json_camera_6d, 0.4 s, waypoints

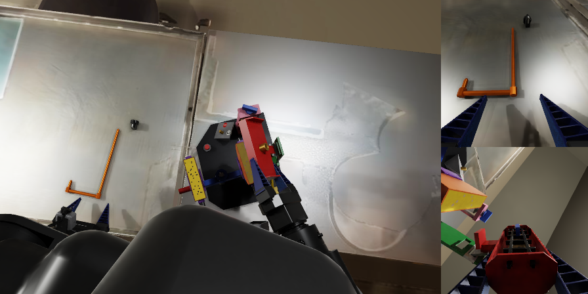R 90 35 729, -43 -83 37, -60 -4 -80, 70. L -371 164 960, 16 -69 70, 98 20 -3, 83. Camera 973, 0 -25 -97
{"right": {"position": [0.090, 0.035, 0.729], "rotation": [-0.677, 0.561, 0.476, -0.598, -0.044, -0.800], "gripper": 0.070}, "left": {"position": [-0.371, 0.164, 0.960], "rotation": [0.120, -0.694, -0.710, 0.980, 0.198, -0.028], "gripper": 0.083}}

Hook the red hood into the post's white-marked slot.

{"right": {"position": [0.082, 0.042, 0.747], "rotation": [-0.480, 0.566, 0.670, -0.790, 0.053, -0.611], "gripper": 0.030}, "left": {"position": [-0.370, 0.165, 0.960], "rotation": [0.121, -0.693, -0.711, 0.980, 0.199, -0.027], "gripper": 0.084}}
